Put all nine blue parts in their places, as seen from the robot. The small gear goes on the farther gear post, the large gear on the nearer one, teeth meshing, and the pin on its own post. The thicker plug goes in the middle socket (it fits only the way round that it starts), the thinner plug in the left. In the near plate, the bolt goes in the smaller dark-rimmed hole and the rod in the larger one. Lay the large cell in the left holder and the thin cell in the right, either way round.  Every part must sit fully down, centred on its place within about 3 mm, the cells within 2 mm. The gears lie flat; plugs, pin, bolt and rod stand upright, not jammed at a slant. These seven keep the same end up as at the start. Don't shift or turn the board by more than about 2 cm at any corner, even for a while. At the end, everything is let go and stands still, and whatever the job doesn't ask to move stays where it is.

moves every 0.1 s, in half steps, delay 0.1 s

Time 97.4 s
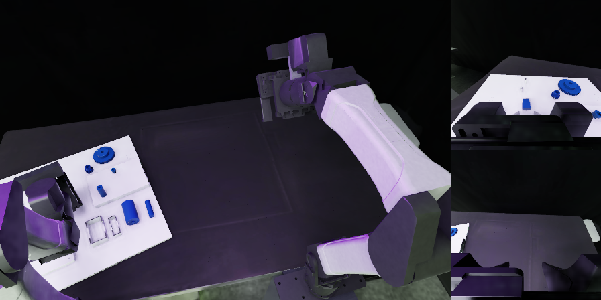C551 R531626382480568571597502526073 L390675355450536579585501553032

L485492523
L483492522
L482492524506502502500
L484494525
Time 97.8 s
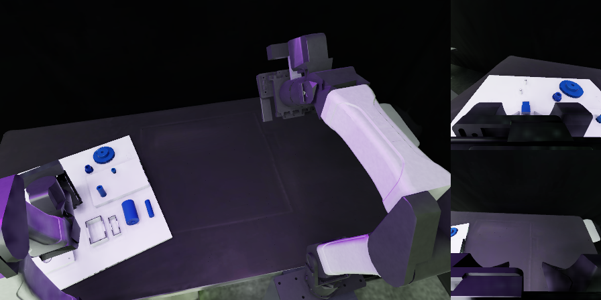C551 R531626382480568571597502526073 L388676357450536579585501553032

L488492519
L492490514
L494490513
L495490511
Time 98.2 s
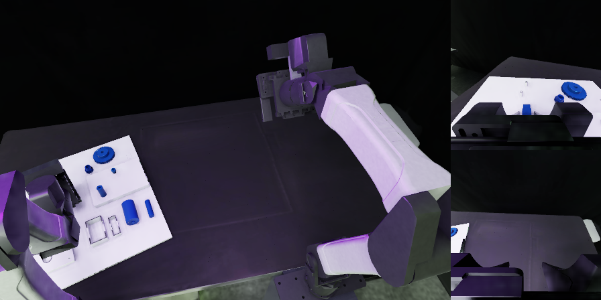C551 R531626382480568571597502526073 L388676358450535579585501553032

L495490511
L495492509
L498496506
hold
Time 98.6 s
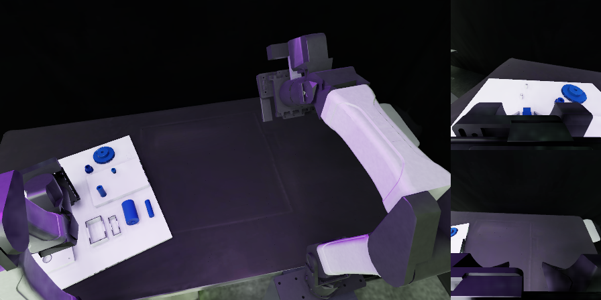C551 R531626382480568571597502526073 L387675359450534580585501553032

hold
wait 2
L500504500
L501506498
L501504498500498500495
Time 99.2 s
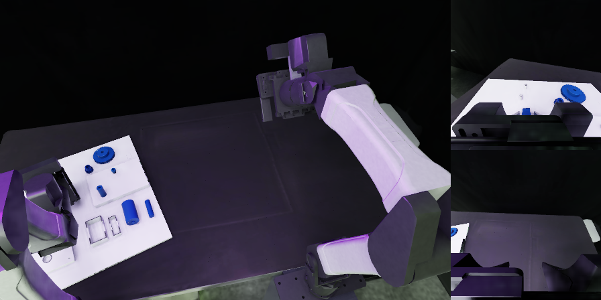C551 R531626382480568571597502526073 L387676359451534580585500552032

L500500500500498500495
hold
hold
hold
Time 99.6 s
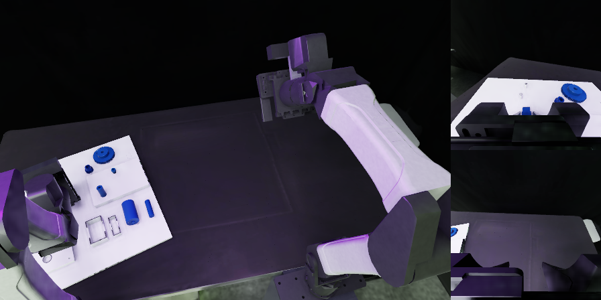C551 R531626382480568571597502526073 L387676359451535580585500552028

hold
hold
L498498499502500501482
L498498499502500501482
L498498499502500501491
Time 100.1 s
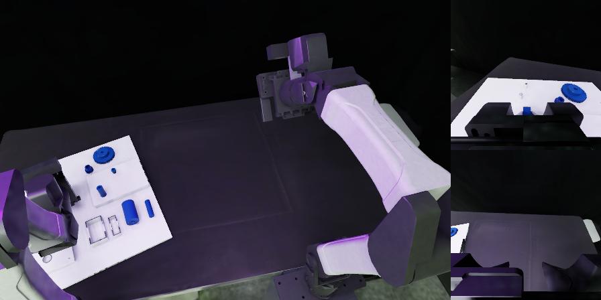C551 R531626382480568571597502526073 L387676359451535580585500553017

L502498501500500500493
L500500500500500500493
L501500498500500500493
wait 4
L500482500
L501464498
L501454498
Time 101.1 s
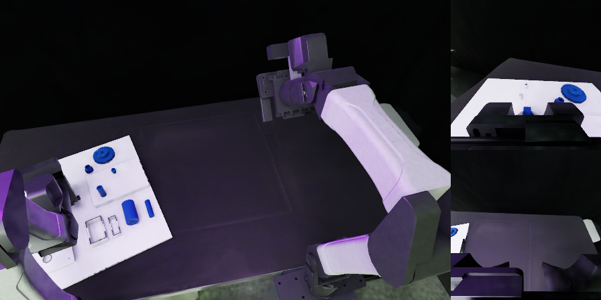C551 R531626382480568571597502526073 L387674359451534580585500553017

L500452500
L502464501
L503476497493500496490
L504476493491500495490
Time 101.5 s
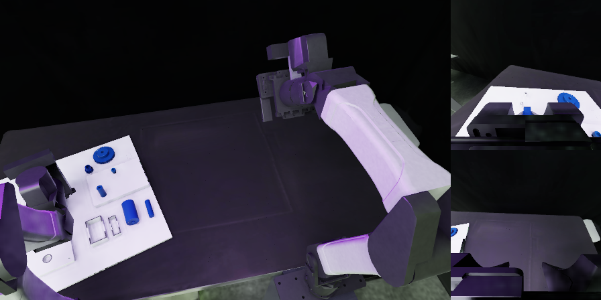C551 R531626382480568571597502526073 L387666360450531581585500553017

L502470492493500496490
L502462494493500496490
L503458497493500496490
L509462492491498495490
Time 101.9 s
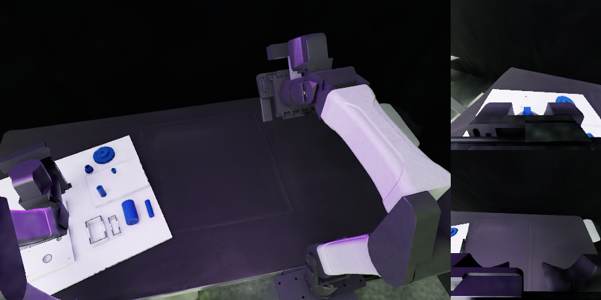C551 R531626382480568571597502526073 L387659360450531581585500553017

L515468486488494492490
L512490481477482485490
L512508481469474478490
L511520478462466472490
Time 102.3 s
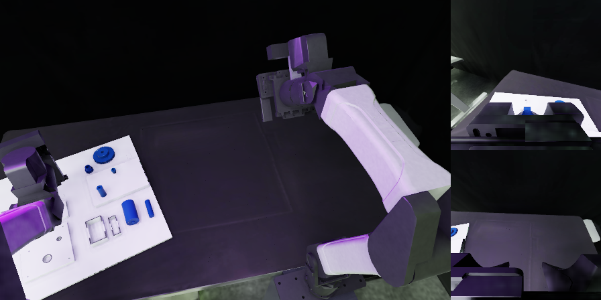C551 R531626382480568571597502526073 L388652361448535577583499556017

L510526467459462469490
L510536459456458466490
L512544453455458463490
L515548450455458461490
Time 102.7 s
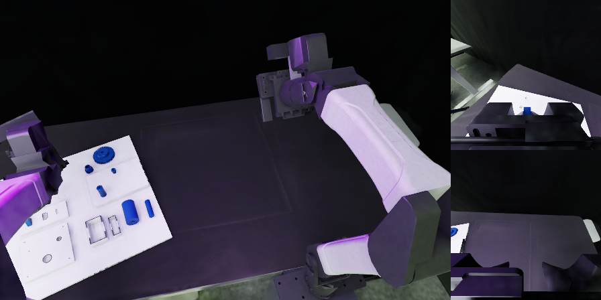C551 R531626382480568571597502526073 L388650362442551563572497569017

L520546448456458460490
L522540448460458461490
L524536449462458459490
L526532447465460458490
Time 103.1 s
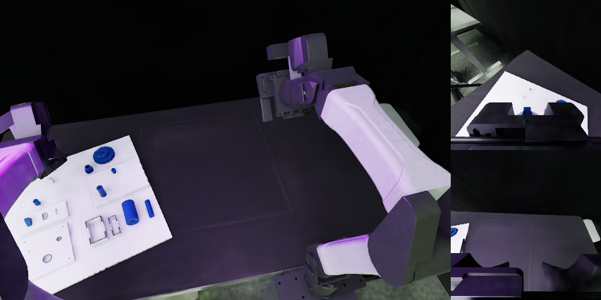C551 R531626382480568571597502526073 L389652360443569544557496582017

L528530448467460459490
L528526448469460457490
L530526450472460454490
L529524452475460453490
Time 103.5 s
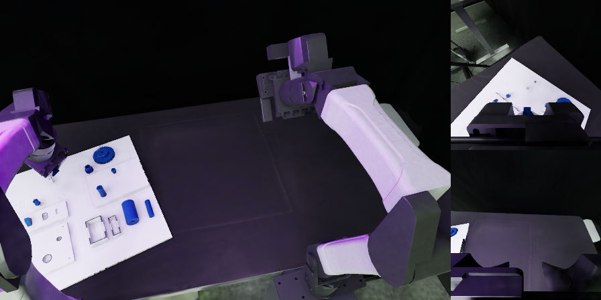C551 R531626382480568571597502526073 L392654357450582526541496591017

L532522455477460451490
L535520458480462450490
L539516462482462449490
L538514463484462449490
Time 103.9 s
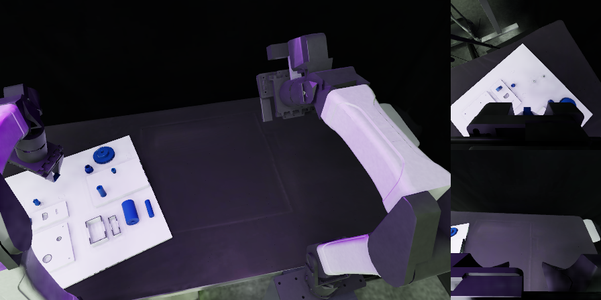C551 R531626382480568571597502526073 L393655354464593512523496597017

L539512468488462448490
L538512470490462449490
L540512472493462448490
L538512478495462448490
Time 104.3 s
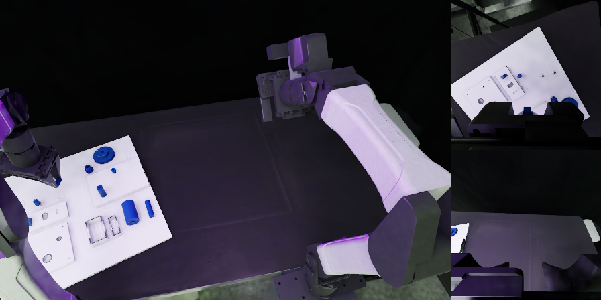C551 R531626382480568571597502526073 L395657350482598504503497600017

L536512484499462449490
L535508488500462450490
L533506489502462451490
L533506487505462449490
